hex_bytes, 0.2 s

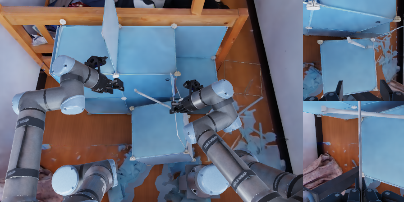R 98 978 347, -57 82 0, 82 57 0, 4. L -159 887 418, 46 88 12, 89 -46 1, 59. Camera 1794, 0 93 38, 100 0 0

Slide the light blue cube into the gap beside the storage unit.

7E577D857800800800FFF7CB8538717D37E87F151D
